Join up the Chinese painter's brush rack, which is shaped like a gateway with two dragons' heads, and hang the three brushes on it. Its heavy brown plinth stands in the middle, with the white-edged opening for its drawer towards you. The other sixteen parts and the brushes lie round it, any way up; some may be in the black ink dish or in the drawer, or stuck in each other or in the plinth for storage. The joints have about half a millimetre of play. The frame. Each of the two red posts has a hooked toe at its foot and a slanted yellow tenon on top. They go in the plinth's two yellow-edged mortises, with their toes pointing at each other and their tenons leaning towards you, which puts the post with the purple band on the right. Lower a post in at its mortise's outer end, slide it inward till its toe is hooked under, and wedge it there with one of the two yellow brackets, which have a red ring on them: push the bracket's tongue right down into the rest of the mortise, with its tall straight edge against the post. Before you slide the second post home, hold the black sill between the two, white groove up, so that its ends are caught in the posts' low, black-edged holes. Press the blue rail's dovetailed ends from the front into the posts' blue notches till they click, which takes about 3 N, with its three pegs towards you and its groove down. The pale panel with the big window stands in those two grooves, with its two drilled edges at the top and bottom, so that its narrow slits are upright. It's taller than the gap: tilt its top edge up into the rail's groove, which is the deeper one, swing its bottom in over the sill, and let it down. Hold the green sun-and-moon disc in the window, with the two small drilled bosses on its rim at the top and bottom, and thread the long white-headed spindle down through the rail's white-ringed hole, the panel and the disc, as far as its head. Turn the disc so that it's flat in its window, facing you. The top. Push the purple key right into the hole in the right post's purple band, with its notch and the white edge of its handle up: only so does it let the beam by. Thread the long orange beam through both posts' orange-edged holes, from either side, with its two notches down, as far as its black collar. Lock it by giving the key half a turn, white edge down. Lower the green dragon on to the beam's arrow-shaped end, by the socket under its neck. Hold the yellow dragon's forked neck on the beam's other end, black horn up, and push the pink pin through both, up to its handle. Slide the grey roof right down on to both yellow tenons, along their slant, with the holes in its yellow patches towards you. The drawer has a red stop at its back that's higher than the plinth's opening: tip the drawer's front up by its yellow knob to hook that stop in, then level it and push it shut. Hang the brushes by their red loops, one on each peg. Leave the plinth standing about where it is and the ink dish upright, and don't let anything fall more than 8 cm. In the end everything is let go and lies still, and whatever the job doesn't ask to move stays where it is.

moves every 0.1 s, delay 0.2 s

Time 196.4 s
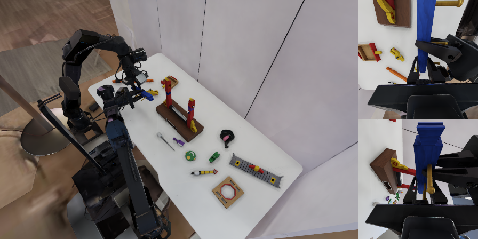C555 R454686423588502548489403524027 L444689428517597483431499428022

hold
hold
hold
L500500500501500500514
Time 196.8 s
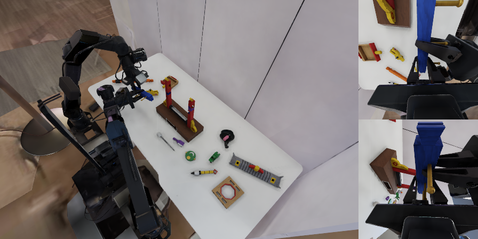C555 R454686423588502548489404524027 L444689428517597483431499428022

L500500500501500500513
L500500500500500500511
hold
hold
hold
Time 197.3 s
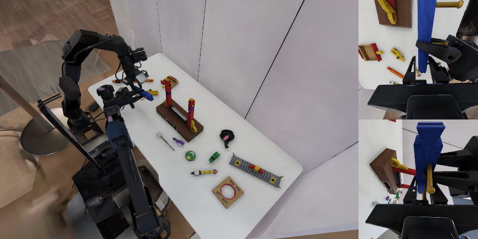C555 R453686423588502548489403524027 L444689428518597483431500428033

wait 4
L498486503
L495471505
L496463508
L496463509
L499478506
L501491504
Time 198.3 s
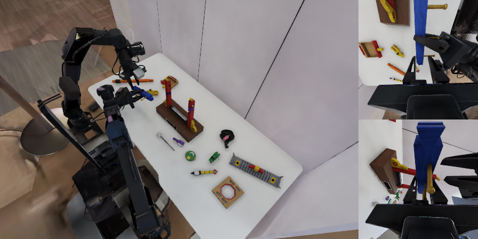C555 R454686423588502548489403524027 L441678430515597482430498428033

L501499502
hold
hold
hold
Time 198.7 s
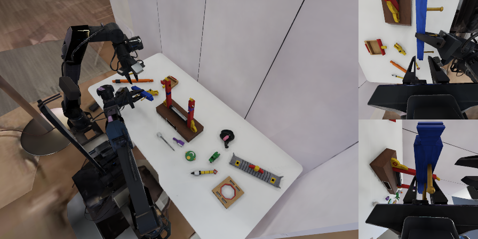C555 R454686423588502548489403524027 L441676431517597483431500428033

R503495496
R506491491502501501490
R516489484504502502490 L503490497499499497537
R526489479505502503490 L506479495498499494537
R529492480503502502490 L507478495498499493524
R531495480502502503490 L510478493497499491505
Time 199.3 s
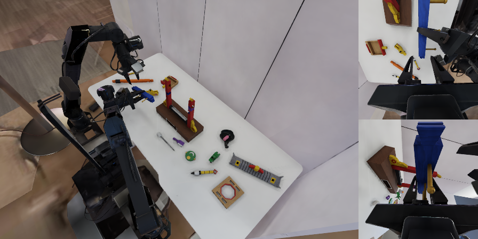C555 R458684418588502547492402520027 L442673430519596481431500428065

R531498480503502503490 L513478491495499489500
R533498479502503502490 L514478491495499489500
R534499480503503503490 L514480491496499489500
R535500480503503503490 L515482490495499488500
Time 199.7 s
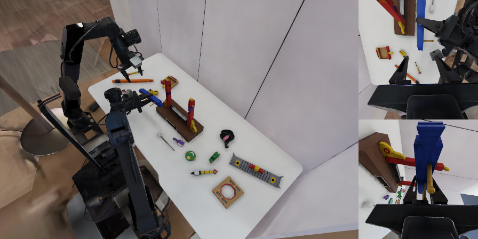C555 R469683411589504545497401515027 L447665427532592476432504427069

R534499481504503503490 L513484489495499489500
R536500483504503503490 L513485488495499490500
R536501484503502503490 L514486487495500489500
R535501485503502503490 L513487488496500490500
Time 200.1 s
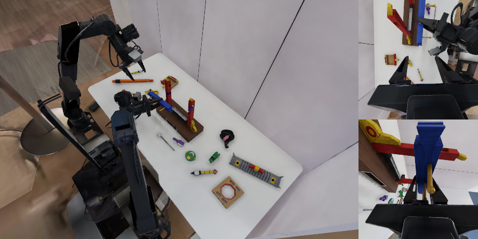C555 R481684404590506543501401510027 L453659424546584471434510425069

R523500489502502502490 L507491492497500494500
R517499495 L509492490497500493500
R515500499 L513492489496500492500
R515500499501501500490 L512492488496500492500
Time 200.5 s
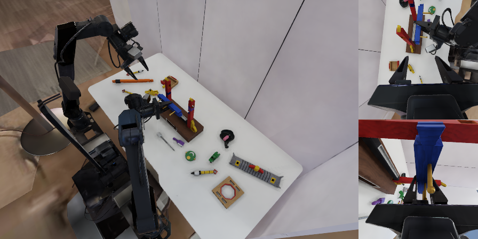C555 R491684401591507541505400508027 L457655421555577468436514424069

R515500498 L510493490496500494500
R509501499 L505496493498500496500
R504501499 L504499494499500497500
R502501499 L505500494
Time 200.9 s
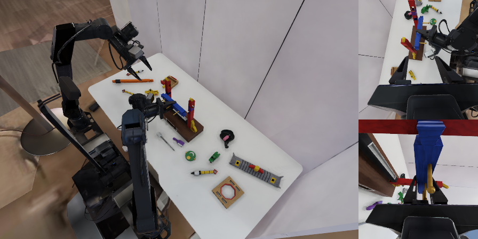C555 R496684401591507540505400506027 L462652418562570465438517424069

L506500493498501498500
L506500493498501498500
L506501493498500498500
L505501493
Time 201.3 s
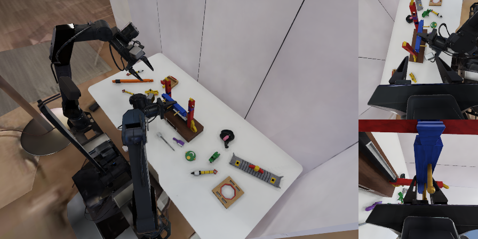C555 R496684401591507540505400506027 L464652417564568464438518423069

L502501495
L500500497
L500500498
L500500498
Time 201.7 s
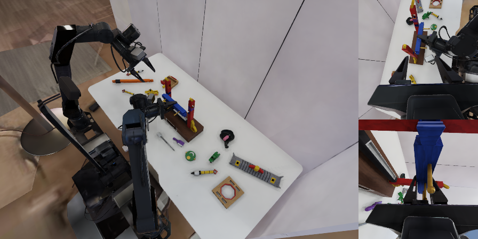C555 R496684401591507540505400507027 L465653416565567464438518423069

L500500498
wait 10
R502500502501500501490
R504500504
R504500504501500501490
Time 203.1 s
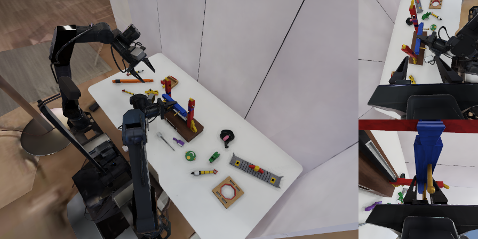C555 R496684401591507541505400506027 L465653415565567463438517423069

R502499502
hold
hold
hold
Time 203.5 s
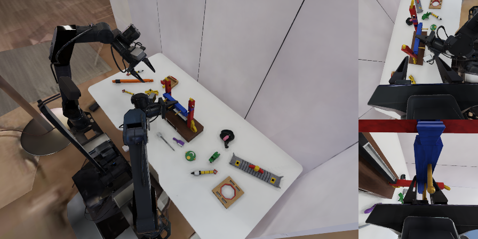C555 R497684402591508541506400506027 L465653415565567463438517423069

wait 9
R500501500500499499490
R502500502
R504500503
R506501504
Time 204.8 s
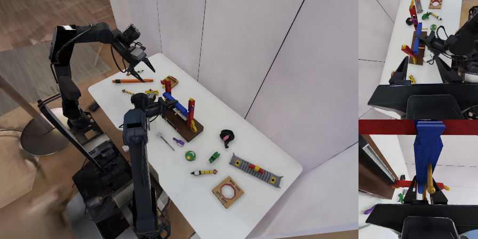C555 R497683402591507542506400504027 L465653415565567463438517423069

R506500504
R504500502
R503500501
R503499501
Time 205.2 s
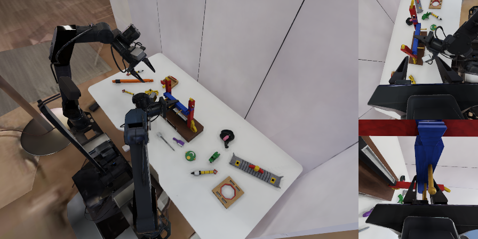C555 R498684403591507542505400505027 L465653415565567463438517423069

R503499501
R503499501
R502499500
hold
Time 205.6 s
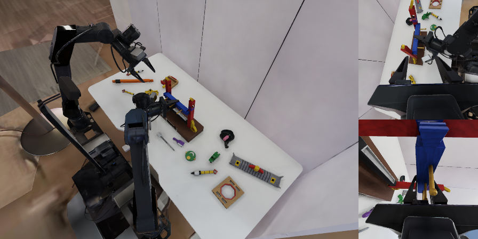C555 R498684403591507542505400506027 L465653415565567463438517423069

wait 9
R498500499
R495499497
R494499497501499500490
R494500498
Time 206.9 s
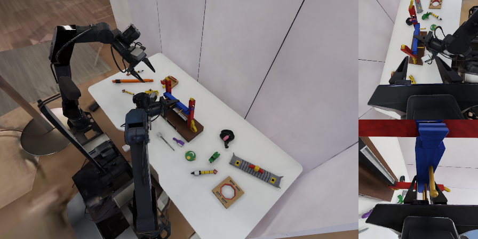C555 R499684404591507542505400505026 L465653415565567463438517423069

R494500499
R494501499
R494500500
R494501500
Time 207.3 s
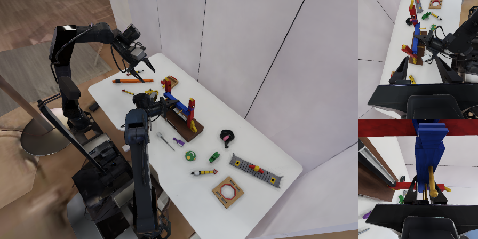C555 R499684403591506542506400503026 L465653415565567463438517423069

R494500500
R496500500
R498500500
hold
hold
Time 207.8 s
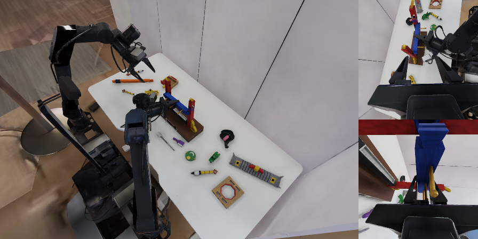C555 R499684403591507542505400504026 L465653415565567463438517423069

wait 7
R499501500500501500490
R498501499500502499490
R498502500
R498501500501502499490
R499501499501502498490
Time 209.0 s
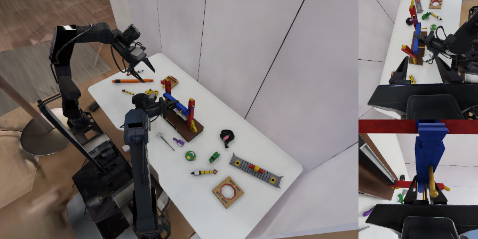C555 R498683402591506541504400504026 L465653415565567463438517423069

R498501500501502498490
R499502499
R498503499500502499490
hold
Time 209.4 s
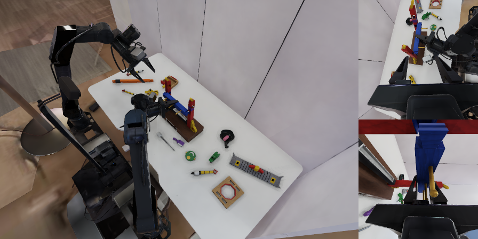C555 R497684402592503538502400503026 L465653415565567463438517423069

hold
hold
hold
hold
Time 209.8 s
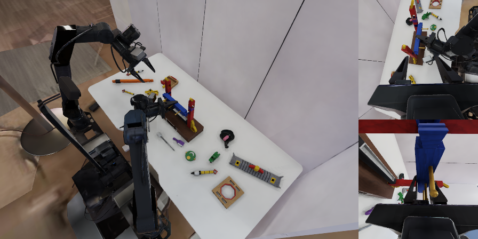C555 R497684402593503537502400503026 L465653415565567463438517423069

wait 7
R501500500
R502501500
R502501500
R502501500
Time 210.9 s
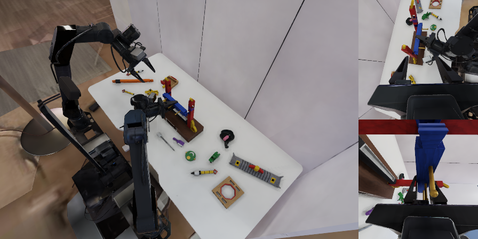C555 R497684402593503537502400503026 L465653415565567463438517423069

hold
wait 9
R501501500
R502502500
R502502499
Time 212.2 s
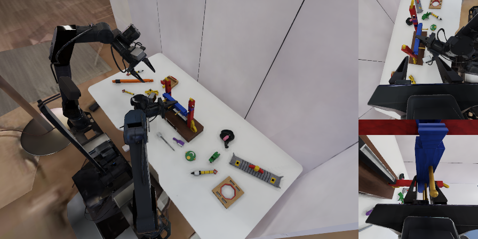C555 R497684402593502537502400502026 L465653415565567463438517423069

R502501499
hold
hold
hold
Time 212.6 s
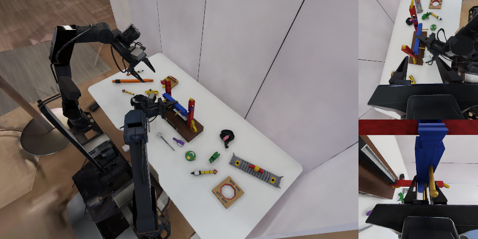C555 R497684402593503537502400502026 L465653415565567463438517423069

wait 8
R500499500
R500498501
R502499503
R504499504
R505499505
R504499505
R502499503
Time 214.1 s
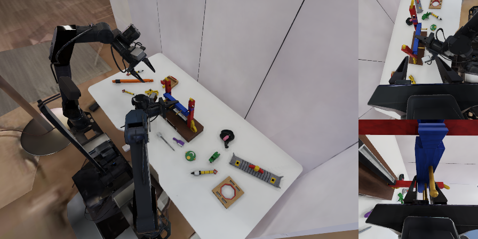C555 R499684403593503537502400503026 L465653415565567463438517423069

hold
hold
hold
hold
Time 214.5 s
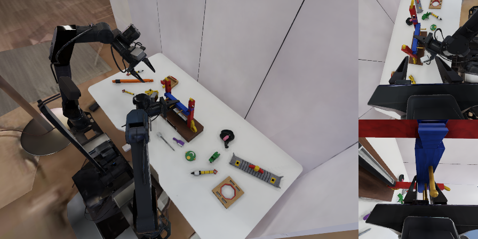C555 R499684403593503537502400503026 L465653415565567463438517423069

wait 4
R503500502
R505499504
R507500504
R507500505
R505501503
R505500504
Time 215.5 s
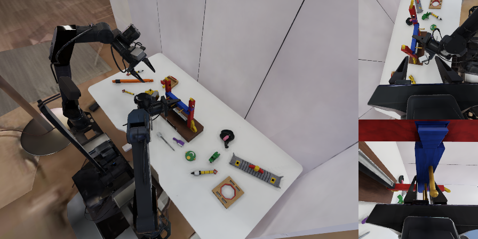C555 R501684405593503537502400503026 L465653415565567463438517423069

R506500505
R506499504
R504500502
R502500501
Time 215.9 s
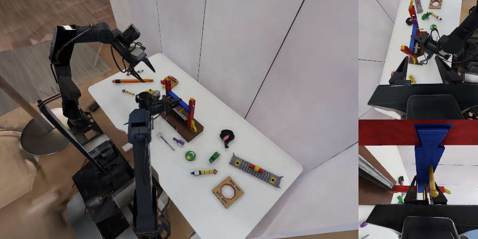C555 R502684406593503537502400503026 L465653415565567463438517423069

R502500501
R502500501
R502499501
R502499501
R502500500
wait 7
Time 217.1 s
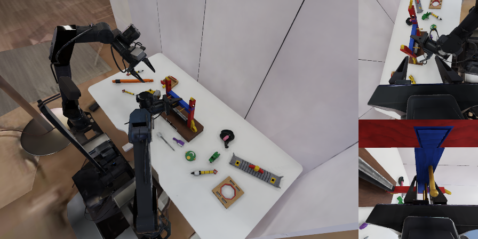C555 R502684407593503537502400503026 L465653415565567463438517423069

hold
R501500500499501499515
R501500500499501499515
R501500499500501500513
R496500499
R495501500
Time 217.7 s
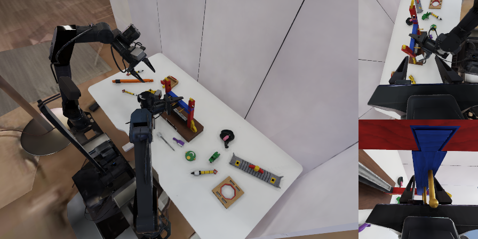C555 R505684407593502536501400503039 L465653415565567463438517423069

R496501500
R497500500
R497500500
hold
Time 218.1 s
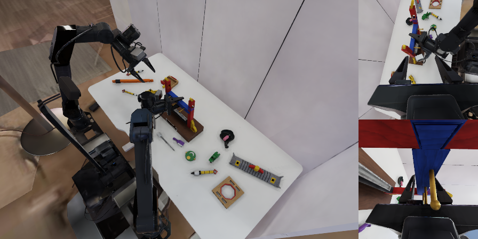C555 R504684406593502536501400503039 L465653415565567463438517423069

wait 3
R486499495
R472499490
R474499493
R483497490499498502500
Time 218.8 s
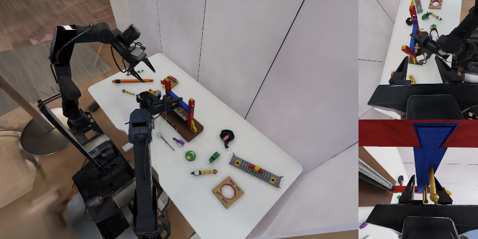C555 R499684405594502535501400503039 L465653415565567463438517423069

R490497485498499504500
R502494474494500507500
R511493468491501510500
R511492476493501507500
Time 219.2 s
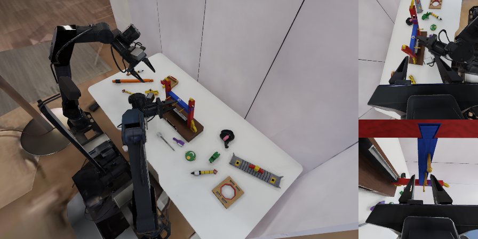C555 R495684399593509536507400505039 L465653415565567463438517423069

R514493476493501507500
R519499472492501510500
R519500472491501509500
R521496473493501509500
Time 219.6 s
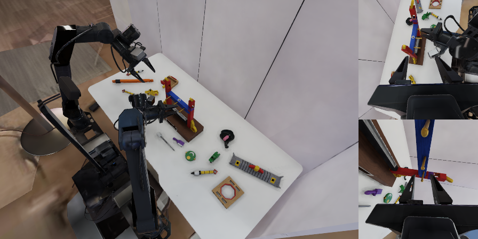C555 R498684389590524535520403517039 L465653415565567463438517423069

R522500470492501511500
R522500472493502509500
R523500473493502509500
R524504471491501511500
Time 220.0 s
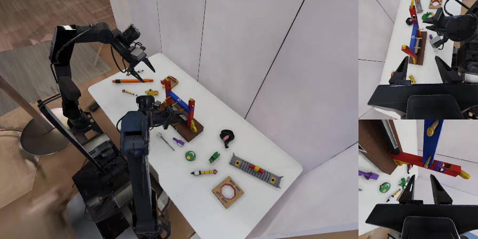C555 R506683379586539531532409526039 L465653415565567463438517423069

R523503472492501509500
R523502472493502509500
R524506470492501511500
R524505472493502510500
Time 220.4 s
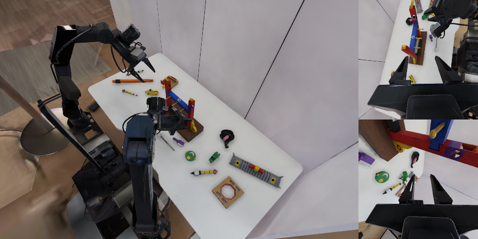C555 R513685370580554527544418536039 L465653415565567463438517423069

R524505472493503509500
R524507472492501510500
R524507473493502510500
R525507472493503510500
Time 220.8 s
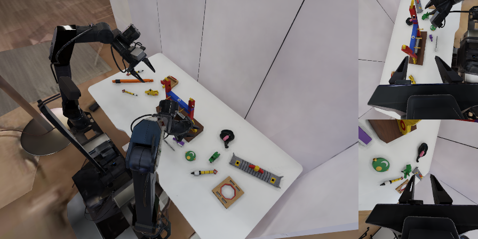C555 R521688360571568520555429545039 L465653415565567463438517423069

R526509472492502511500
R525508474494502509500
R525509474494502509500
R525512473492502510500
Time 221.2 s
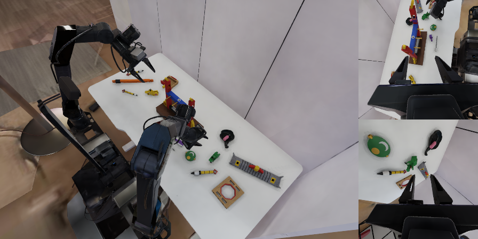C555 R530691350561578511564443551039 L465653415565567463438517423069

R526512473492503510500
R525515474493502510500
R525516473493502511500
R525515473493502510500
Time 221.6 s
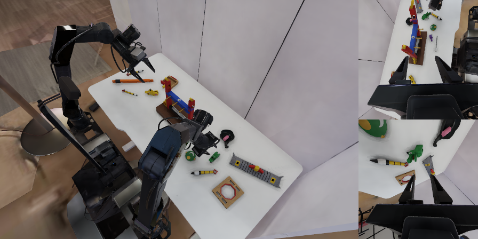C555 R538695341550587503571457556039 L465653415565567463438517423069

R525516473492502510500
R525518473492502510500
R525519473493503510500
R525520474493503510500
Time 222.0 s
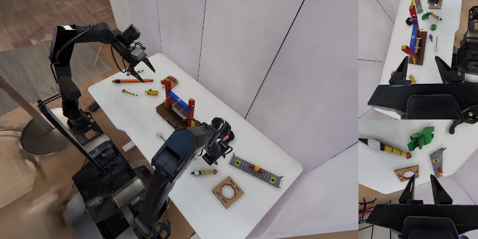C555 R547701331538592493576474560039 L465653415565567463438517423069

R523520476493502510500
R520519479495502509500
R515515484496502506500
R512512487497501504500
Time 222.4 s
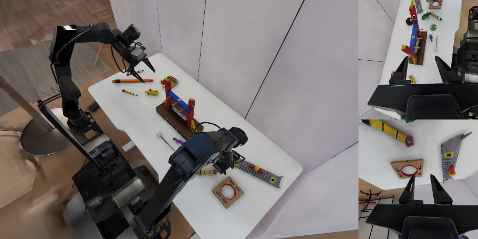C555 R555708323526595484579489560039 L465653415565567463438517423069

R510511490498500504500
R508511490498501504500
R507510491498501503500
R505508493
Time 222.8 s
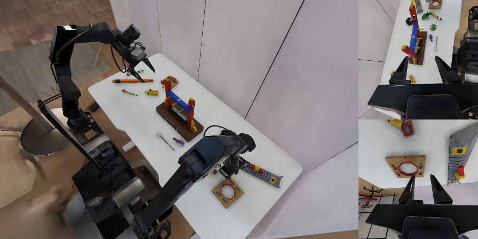C555 R559712319521596480580495560039 L465653415565567463438517423069

R505506494499501502500
R504506494
R505507494499501502500
R504506494
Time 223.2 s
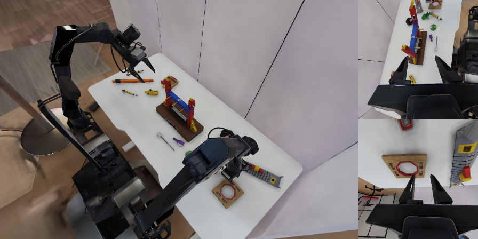C555 R561715317519596478580498560039 L465653415565567463438517423069

R503504495
R501502497
R501501498
R501501498
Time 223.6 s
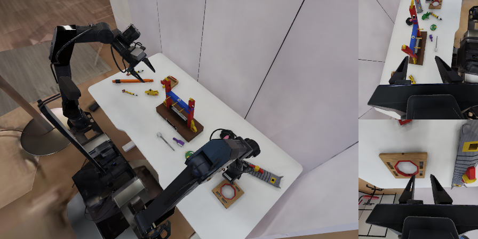C555 R562716316518596478580499560039 L465653415565567463438517423069

R500501498
R501501498
hold
hold
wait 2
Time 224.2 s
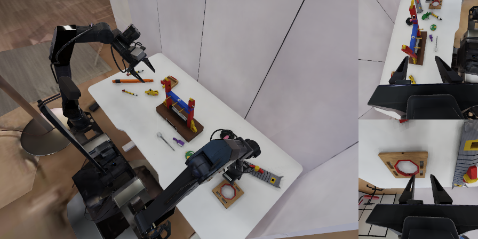C555 R562716315517596477580500560039 L465653415565567463438517423069

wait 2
R500504499
R500507498499500501500
R500509498
R500509498
R500508498
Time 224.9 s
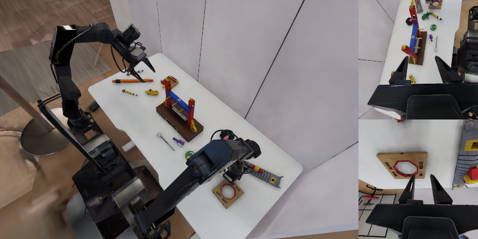C555 R562718315516596477580500560039 L465653415565567463438517423069

R500508497500500501500
R499506497
R499503498
hold
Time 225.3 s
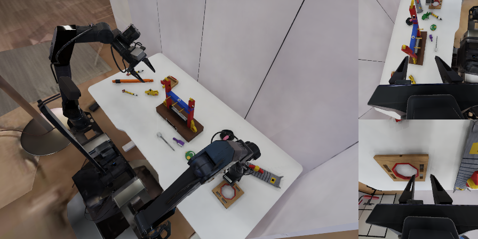C555 R562721315516596477580501560039 L465653415565567463438517423069

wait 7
R500501500
R500502500
R501505499
R501507498
R501508497
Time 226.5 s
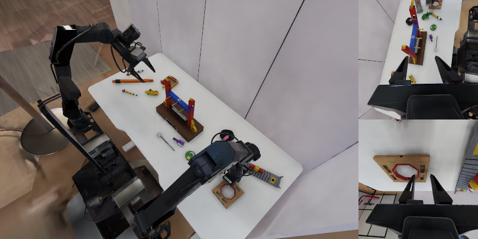C555 R562721314516596477580501560039 L465653415565567463438517423069

R500509497
R501508498
R501508498
R501505498500501500461
